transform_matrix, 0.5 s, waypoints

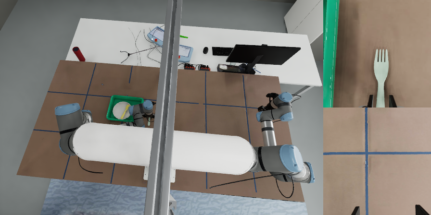R 482 -844 208, 4 -6 -100, 1 -100 6, 87. L 404 144 22, 0 0 -100, 0 -100 0, 31. Camera -144 -1 1610, 39 2 -92, 9 -100 1
right matrix: 0.999 0.011 0.036 0.482 0.013 -0.998 -0.059 -0.844 0.035 0.059 -0.998 0.208; gripper: 0.087
left matrix: 1.000 0.001 -0.001 0.404 0.001 -1.000 0.004 0.144 -0.001 -0.004 -1.000 0.022; gripper: 0.031

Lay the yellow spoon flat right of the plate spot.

left matrix: 1.000 0.001 -0.001 0.404 0.001 -1.000 0.005 0.142 -0.001 -0.005 -1.000 0.055; gripper: 0.030
